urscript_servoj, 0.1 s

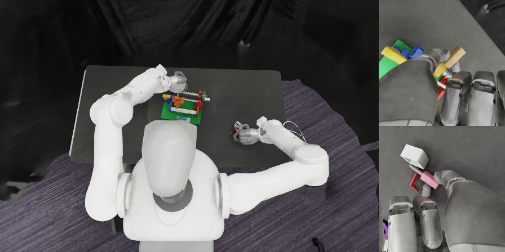R joints 91 -73 -44 85 141 -56 -22, 326 -343 13, 56 23 -79, 34 -94 -3, 19, tips -37 -85 194, -34 -109 193, -17 -77 100, 3 -78 93, 23 -84 83. L joints 112 -1 -65 60 -135 -38 2, 581 -20 130, 68 -13 -72, -19 -98 0, 13, tips -41 84 194, -40 105 194, -20 75 101, 1 77 96, 18 80 85. Camera -9 -42 1240, 30 -2 -95, -2 -100 1
servoj([1.5798, -1.2716, -0.7731, 1.4779, 2.4600, -0.9750, -0.3784]) # right
rq_move(204) # right
set_thumb([-0.037, -0.085, 0.194]) # right
set_index([-0.034, -0.109, 0.193]) # right
set_middle([-0.017, -0.077, 0.100]) # right
set_ring([0.003, -0.078, 0.093]) # right
set_little([0.023, -0.084, 0.083]) # right
servoj([1.9486, -0.0198, -1.1282, 1.0539, -2.3477, -0.6547, 0.0269]) # left
rq_move(222) # left
set_thumb([-0.041, 0.084, 0.194]) # left
set_index([-0.040, 0.105, 0.194]) # left
set_middle([-0.020, 0.075, 0.101]) # left
set_ring([0.001, 0.077, 0.096]) # left
set_little([0.018, 0.080, 0.085]) # left

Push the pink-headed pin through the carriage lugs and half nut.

servoj([1.5645, -1.2647, -0.7685, 1.4604, 2.4343, -0.9817, -0.4245]) # right
rq_move(198) # right
rq_move(255) # left
